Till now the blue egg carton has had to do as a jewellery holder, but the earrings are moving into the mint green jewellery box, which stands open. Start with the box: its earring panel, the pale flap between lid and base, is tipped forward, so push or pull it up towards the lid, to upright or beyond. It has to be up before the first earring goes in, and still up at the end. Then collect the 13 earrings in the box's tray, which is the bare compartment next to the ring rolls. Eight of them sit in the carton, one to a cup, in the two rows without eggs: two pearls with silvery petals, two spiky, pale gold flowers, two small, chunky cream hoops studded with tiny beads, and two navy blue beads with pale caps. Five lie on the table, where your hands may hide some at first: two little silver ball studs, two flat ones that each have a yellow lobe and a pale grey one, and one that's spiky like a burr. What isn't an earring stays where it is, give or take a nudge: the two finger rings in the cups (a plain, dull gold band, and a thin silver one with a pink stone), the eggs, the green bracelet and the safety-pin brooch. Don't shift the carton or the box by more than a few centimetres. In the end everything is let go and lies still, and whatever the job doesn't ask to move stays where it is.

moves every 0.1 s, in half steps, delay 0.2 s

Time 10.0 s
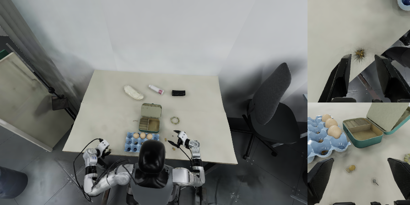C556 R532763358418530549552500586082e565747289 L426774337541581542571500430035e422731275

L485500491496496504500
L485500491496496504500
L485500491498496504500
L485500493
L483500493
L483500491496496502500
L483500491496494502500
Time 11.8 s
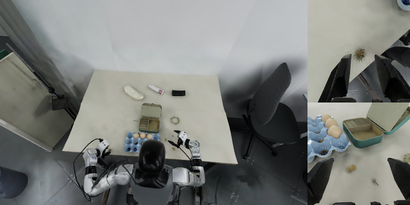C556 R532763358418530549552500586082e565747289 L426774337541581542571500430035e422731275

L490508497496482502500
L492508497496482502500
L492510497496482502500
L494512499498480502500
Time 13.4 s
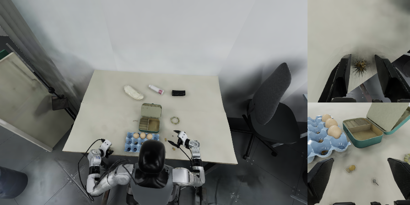C556 R532763358418530549552500586082e565747289 L428779340537580547579500439035e424735275

L489500493
L487500491
L485500491
L481500486498496502494
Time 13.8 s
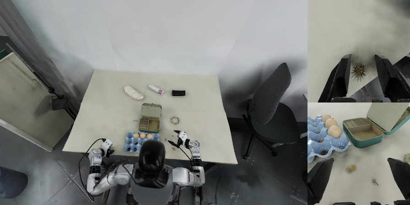C556 R532763358418530549552500586082e565747289 L430779341538580547578500437035e424735276

L478500480498496502494
L474500478498496502488
L474500478496496502488
L474500478496496502488
L472500476496494502488
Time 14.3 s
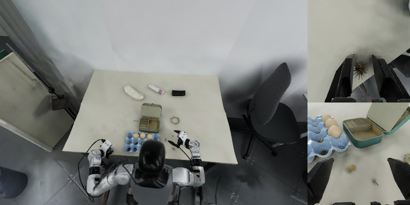C556 R532763358418530549552500586082e565747289 L429779339538579547578500437024e424735275

L476500482498494502490
L479500486498494502491
L483502487496494502492
L483502487496494502495
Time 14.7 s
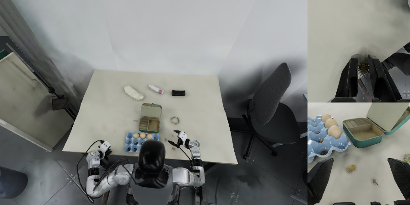C556 R532763358418530549552500586082e565747289 L427779338538579547578500437014e424735273

L483502487496494502495
L483502487496496502504
L483502487496496502500
L483502487496496502500
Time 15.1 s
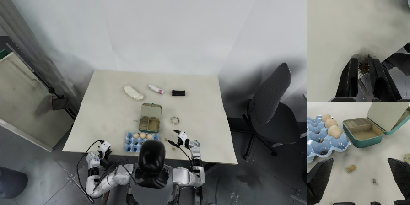C556 R532763358418530549552500586082e565747289 L427779338538579548578500437014e424735273

L483502487496494502500
L483502487496494502500
L487502491496496502500
L487502491
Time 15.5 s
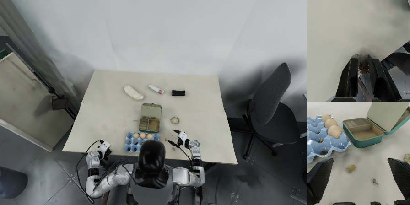C556 R532763358418530549552500586082e565747289 L427779337538579548578500437014e424734273

L487502491
L487502491
L487502493
L489502493
L491502493
L492502495
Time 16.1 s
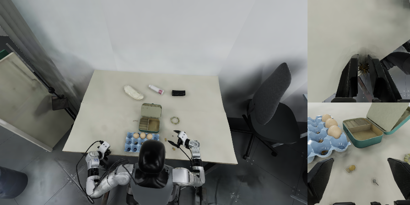C556 R532763358418530549552500586082e565747289 L426779337538579547578500437014e424734273

L492502495
L494502495
L494502495
L494502495
L494502495
L494502495
L494502495
L494502495
L494470495
L494438497
L506404505
L518392517
L560420539504504498500
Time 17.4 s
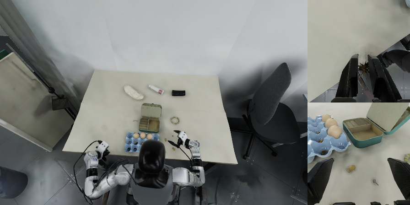C556 R532763358418530549552500586082e565747289 L425773336536581546579500438014e423731273

L598450562506508495500
L627482573504510496500
L632502569498510496500
L632514563494510497500
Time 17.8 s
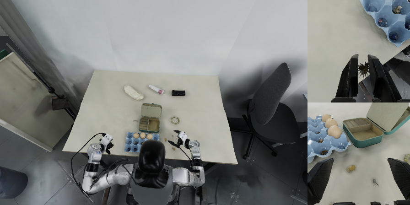C556 R532763358418530549552500586082e565747289 L436759345539578549576502435014e420729280

L630522559490510497500
L629526557488512499500
L630530559488512501500
L626528561490512503500
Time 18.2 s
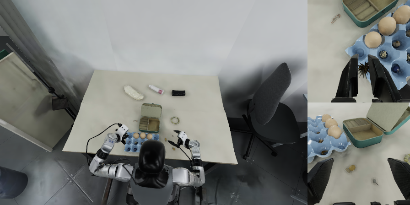C556 R532763358418530549552500586082e565747289 L461757360546574549571502430014e424734303

L624526567492510505500
L619520574496510504500
L621516578500510504500e591468576
L607528575502508504500e581470555
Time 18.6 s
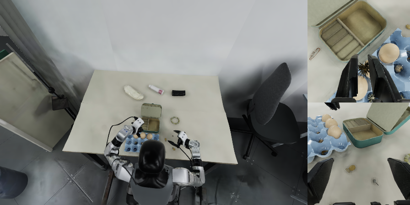C556 R532763358418530549552500586082e565747289 L486759372552575542565498424014e439736323

L596542566502508502500
L562564543
L529570530
L512552517506500499500
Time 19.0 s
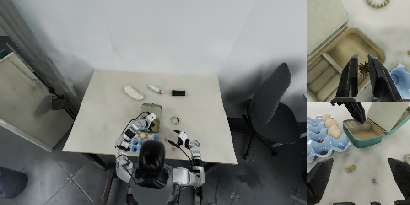C556 R532763358418530549552500586082e565747289 L505765382553576538561497420014e454733332

L511530511506502499500
L509506509508502499500
L509494507506504499500
L510488505506504499500
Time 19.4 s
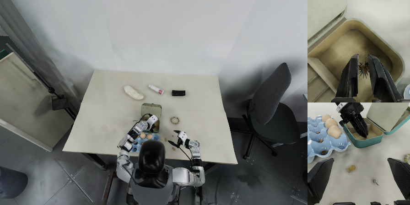C556 R532763358418530549552500586082e565747289 L506776385552576539561498421014e457736332

L510486505506502499500
L511484507506502499500
L511484507
L511484507
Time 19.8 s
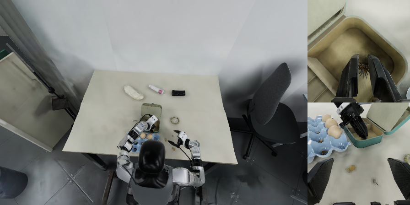C556 R532763358418530549552500586082e565747289 L506777384552576539561498421014e457737331

L511484507
L511484507
L511484507
L511482507504504498500
L508486505
L506492503
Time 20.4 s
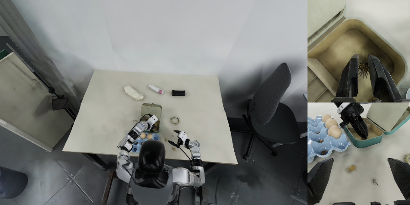C556 R532763358418530549552500586082e565747289 L506776385552576539561499421014e458736331

L504494502
L504494502
L504494502
L504494502
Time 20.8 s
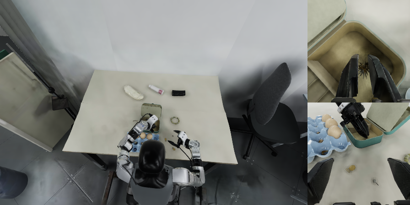C556 R532763358418530549552500586082e565747289 L507776385553575539560499420014e458736332

L504494502
L504494502
L504494502
L504494502
L504494502
L502496502
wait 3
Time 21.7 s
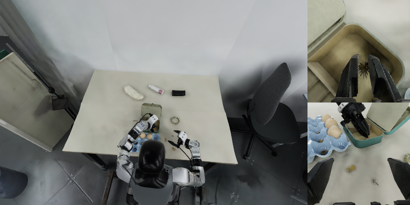C556 R532763358418530549552500586082e565747289 L507775385553575539560499420014e458736332

L500500500500500500514
L500500500500500500507
hold
hold
hold
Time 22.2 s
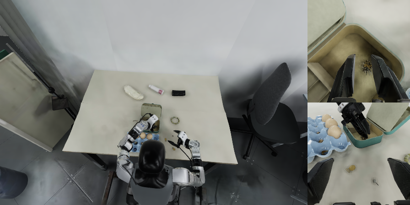C556 R532763358418530549552500586082e565747289 L507775385553575539560499420022e458736332

hold
hold
L500468500
L500438500
L485422485499506506500
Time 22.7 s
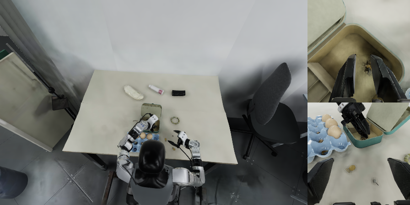C556 R532763358418530549552500586082e565747289 L507774385553575539560500420021e458735332

L471428470495512514500
L447458450490526527500
L438484433487536537500
L425506426484542544500
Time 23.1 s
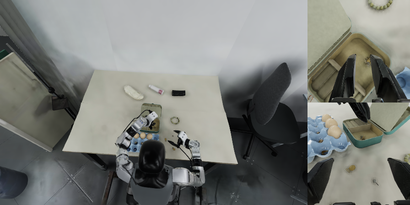C556 R532763358418530549552500586082e565747289 L504761384551577538556504417021e454729334

L427510422484544544500
L423512422484542546500
L423510424486542545500
L423508426488544543500
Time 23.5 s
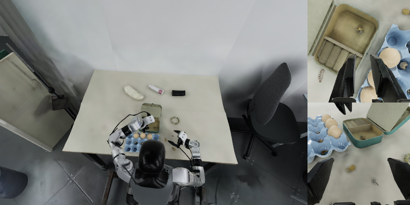C556 R532763358418530549552500586082e565747289 L492760372537590521532508406021e445719334

L419508429488544543500
L422512431488542543500
L426514434486542545500
L437532447489530533500
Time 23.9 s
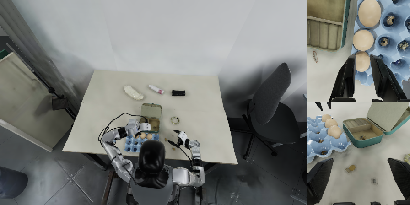C556 R532763358418530549552500586082e565747289 L478760359516598508503507400021e439710331

L448546460494518521500
L470538479497504508500
L488518495
L496504504
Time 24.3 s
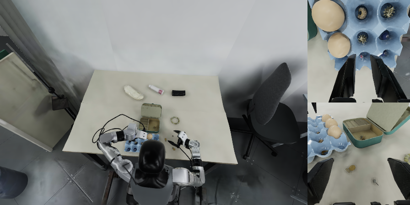C556 R532763358418530549552500586082e565747289 L468765350499600500484500401021e435707328

L496504502
L496504502
L496504502
L496504504
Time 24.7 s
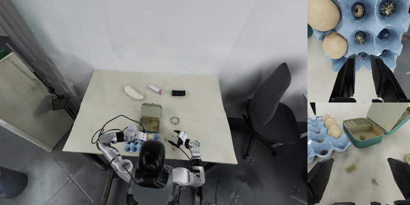C556 R532763358418530549552500586082e565747289 L468766349498600500483500401021e435708327

L496504504
L496502504
L496502502
L496502502
L496502504
L496502504
L496502504
L496502504
L496504504
L496502502
L498502502
L498500504
hold
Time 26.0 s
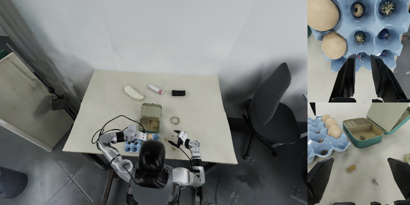C556 R532763358418530549552500586082e565747289 L468766349498600500484500401021e435708327

hold
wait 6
L506516499
L512532501
L512540501
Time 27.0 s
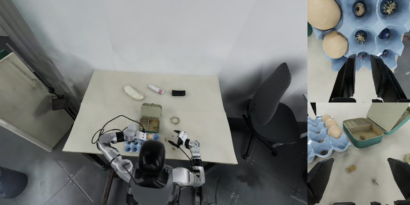C556 R532763358418530549552500586082e565747289 L468767350498600500485500401021e435709328

L508536503
L502530504
L502526502
L502520502
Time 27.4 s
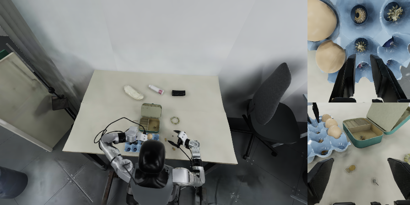C556 R532763358418530549552500586082e565747289 L469773349498600500485500401021e436712329

L504518500
L502510500
L500506498
hold
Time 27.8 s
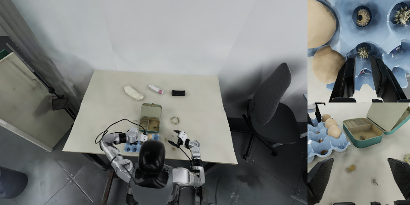C556 R532763358418530549552500586082e565747289 L469776350498600501486500401021e437715329

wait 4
L500502498500502500494
L500502498500502500494
L500502498500500500489
L500502498500500500494
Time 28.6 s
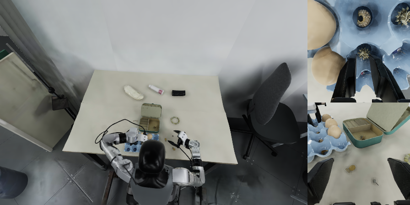C556 R532763358418530549552500586082e565747289 L469777350498600501485501401018e437715329

L500500498498500500494
L500500500500500500494
L500500500500500500504
hold
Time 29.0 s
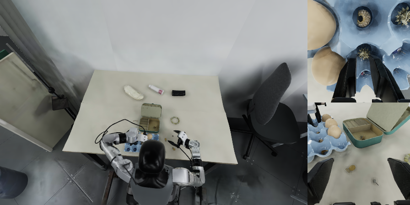C556 R532763358418530549552500586082e565747289 L469777350498600501485501401018e437714329

hold
L500472500
L500444500
L504414502
L510404501
L541426531506504495500
L567452558511506493500
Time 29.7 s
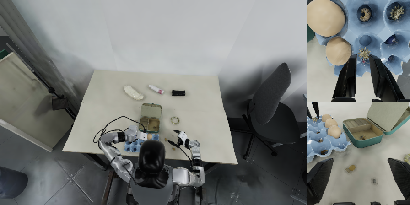C556 R532763358418530549552500586082e565747289 L469767351498600503484503401018e437709329

L590478587519508490500
L593484604525506488500
L596494608527506488500
L594496612529506487500
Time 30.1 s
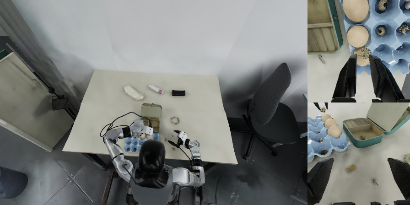C556 R532763358418530549552500586082e565747289 L481760361502600509479509403018e445707334

L568522584521504490500
L541548561514500495500
L517562533506498497500
L512560523
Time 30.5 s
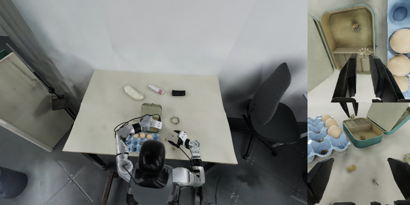C556 R532763358418530549552500586082e565747289 L496764376508597521476523406018e459712338

L501544514
L503528510
L503508508
L504500504
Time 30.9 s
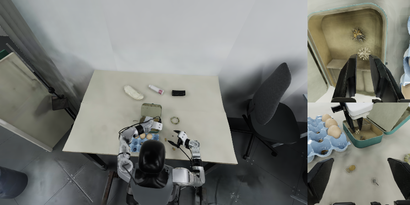C556 R532763358418530549552500586082e565747289 L497775379509597522477524406018e463719338

L504494504
L504494502
L504494502
L504494502
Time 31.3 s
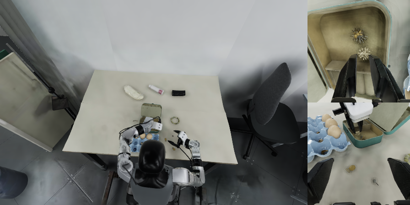C556 R532763358418530549552500586082e565747289 L498776379509597523477525406018e463720338

L504494502
L504494502
L504494502
L504494502
L504494502
L504494502
L504494502
L504496502
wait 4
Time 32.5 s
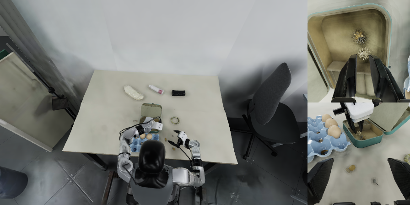C556 R532763358418530549552500586082e565747289 L498776379509597524477525406018e464719338

L500498500500500500514
L500498500500500500508
hold
hold
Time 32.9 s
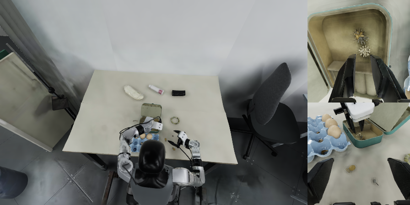C556 R532763358418530549552500586082e565747289 L498776379509597524477525406024e464719338

hold
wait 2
L498472500
L498444500
L487426485496498500500
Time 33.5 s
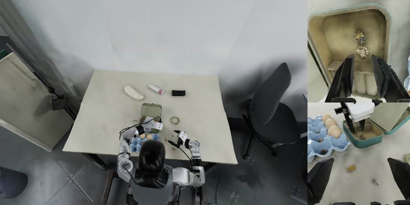C556 R532763358418530549552500586082e565747289 L498775380509597524477525406026e463718338

L475424468492496501500
L444450435488494501500
L424478410482492502500
L410498391478490504500
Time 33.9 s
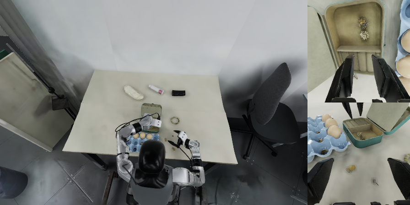C556 R532763358418530549552500586082e565747289 L494762378507597523478524405026e457711338

L412504387478492504500
L410504387478492504500
L410504389480492504500
L414508393478492504500
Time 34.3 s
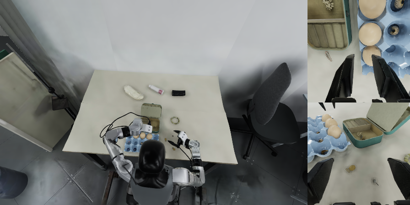C556 R532763358418530549552500586082e565747289 L476760362503599513485514402026e441707332

L415514397478492504500
L439532423484496501500
L463548445490502499500
L490538473496504498500
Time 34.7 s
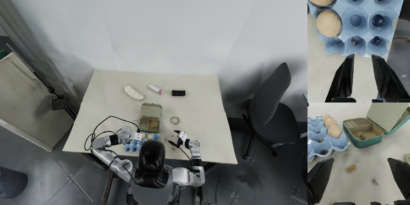C556 R532763358418530549552500586082e565747289 L459761345499600503494503400026e428705320

L495518486
L501506494
L499506492
L499506492
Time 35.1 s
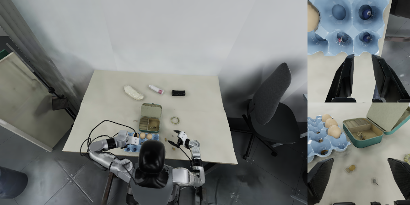C556 R532763358418530549552500586082e565747289 L456766340500600501492501400026e425706315

L499506492
L499506494
L499506494
L497506494
L497506494
L499506494
L497506492
L497506492
L499506494
L497506494
L497506494
L497506494
L497506492
L497506492
L497506492
L497506494
L497506494
L498504496
L500504496
L498504496
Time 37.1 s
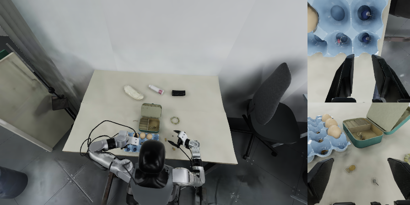C556 R532763358418530549552500586082e565747289 L456766340500600501492501400026e425706315

L501518492496500498494
L505532490496500498494
L507540487494500497494
L507540489
L501536494
L501534494
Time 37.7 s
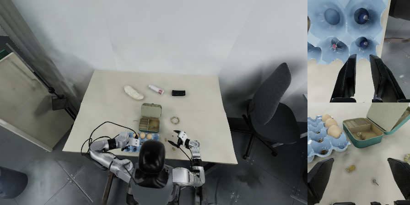C556 R532763358418530549552500586082e565747289 L457771339501600499491499400019e425708316

L500528496
L500524496
L500520496
L500518496
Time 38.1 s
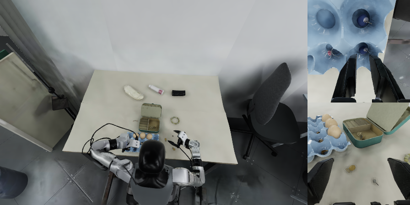C556 R532763358418530549552500586082e565747289 L458776338501600498492498400018e426710317

L500512496
L500508496
L500506496
L500506496
